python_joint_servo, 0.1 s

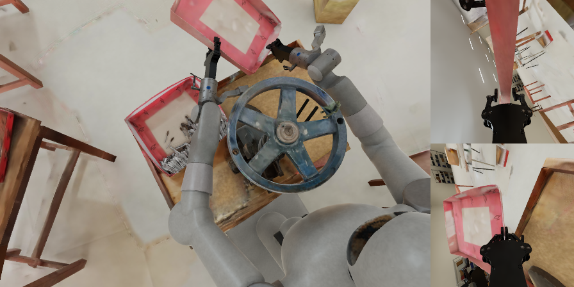R joints 33 25 -17 -82 117 2 -57, 651 -243 116, 77 12 -63, -60 -22 -77, 3. L joints -60 10 70 -49 54 3 8, 719 -41 192, 82 -56 -2, 20 33 -92, 41. Camera 273 201 1014, 17 -10 -98, -48 -88 0
right.servo_j([0.584, 0.436, -0.305, -1.430, 2.046, 0.027, -1.002])
right.gripper.move(0.003)
left.servo_j([-1.044, 0.179, 1.218, -0.853, 0.941, 0.050, 0.136])
left.gripper.move(0.041)

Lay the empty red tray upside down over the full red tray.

right.servo_j([0.584, 0.436, -0.306, -1.429, 2.045, 0.027, -1.001])
right.gripper.move(0.000)
left.servo_j([-1.051, 0.166, 1.221, -0.836, 0.940, 0.038, 0.136])
left.gripper.move(0.000)
